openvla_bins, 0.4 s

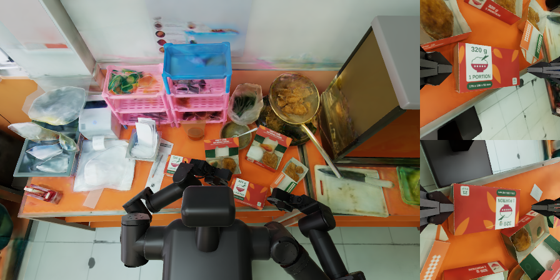R 295 290 1207, -50 12 86, 32 -89 31, 0. L 72 218 1240, 57 48 67, -34 88 -34, 0. Camera 1300, 0 -42 -91

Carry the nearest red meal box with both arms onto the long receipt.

129 127 128 126 128 128 0 131 128 128 125 128 129 0
